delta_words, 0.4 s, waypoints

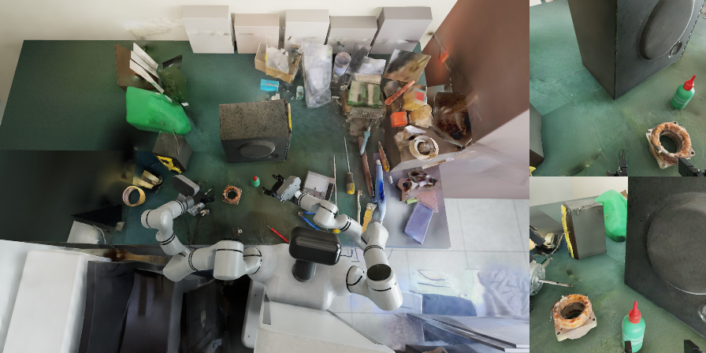R 13 1293 353, -60 63 50, 64 0 77, 64. L -250 1250 304, 33 82 47, 83 -1 -55, 64. Camera 1403, -1 96 28, 100 1 0

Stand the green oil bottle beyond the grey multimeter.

R left 26 down 3 away 1 ccw 2 tipright 1
